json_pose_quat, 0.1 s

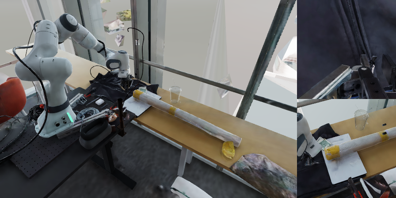R 570 34 49, 1 0 -100, 97 -24 1, 23. Camera -316 -898 906, 63 49 -60, 61 -79 0
{"arm": {"position": [0.570, 0.034, 0.049], "rotation": [0.003, 0.786, 0.618, 0.002], "gripper": 0.023}}

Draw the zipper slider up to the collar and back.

{"arm": {"gripper": 0.000}}
